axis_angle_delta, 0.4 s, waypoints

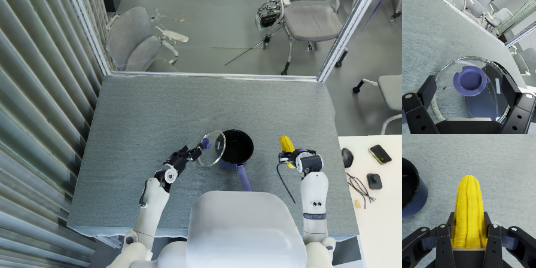R 493 -303 166, 58 4 -81, 15 -99 6, 46. L 532 81 129, 81 -49 -33, -18 -73 66, 85. Camera -16 34 1227, 48 2 -88, 3 -100 0

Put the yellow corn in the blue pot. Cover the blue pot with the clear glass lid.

right position: 0.0 -0.1 -0.1; gripper: 0.1
left position: 2.6 -4.2 -3.9; rotation: -0.94 -0.02 0.34 1.5; gripper: 8.6
